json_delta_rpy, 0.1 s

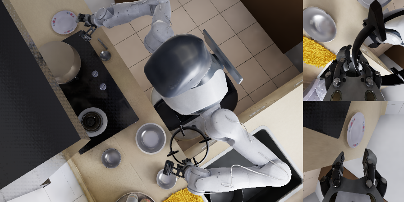R 257 -730 279, 52 -63 -58, 38 -45 81, 58. L 207 328 335, -1 -24 -97, -72 -67 17, 14. Camera 299 158 1574, -11 -16 -98, -84 54 0

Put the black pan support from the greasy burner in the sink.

{"left": {"position": {"x": 3.8, "y": 18.4, "z": -6.6}, "rotation": {"roll": -1.2, "pitch": -0.5, "yaw": 5.8}, "grip": 0.00}}
